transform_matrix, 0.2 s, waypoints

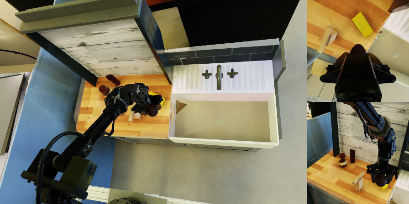R 320 -20 184, 0 0 -100, 48 -88 -1, 40. Camera 161 -243 792, 27 33 -91, 14 -94 -30
matrix: 0.877 0.481 -0.004 0.320 0.481 -0.877 0.005 -0.020 -0.001 -0.006 -1.000 0.184; gripper: 0.040

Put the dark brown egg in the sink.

matrix: 0.930 0.367 0.007 0.330 0.367 -0.930 0.000 -0.054 0.007 0.002 -1.000 0.171; gripper: 0.000
